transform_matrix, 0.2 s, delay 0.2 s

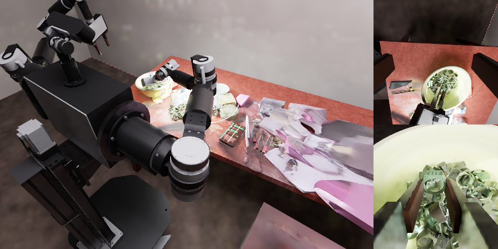R 551 237 96, 40 67 -62, 86 -51 1, 21. L 426 455 314, 21 3 -98, 96 19 21, 74. Camera -273 -624 872, 58 41 -70, 58 -82 0
right matrix: 0.313 0.860 0.404 0.551 0.534 -0.511 0.674 0.237 0.786 0.005 -0.619 0.096; gripper: 0.021
left matrix: -0.196 0.958 0.207 0.426 0.980 0.194 0.032 0.455 -0.009 0.210 -0.978 0.314; gripper: 0.074

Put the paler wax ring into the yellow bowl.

right matrix: 0.312 0.860 0.403 0.553 0.534 -0.510 0.675 0.243 0.786 0.004 -0.618 0.084; gripper: 0.036
left matrix: -0.196 0.958 0.207 0.426 0.981 0.194 0.032 0.455 -0.009 0.210 -0.978 0.314
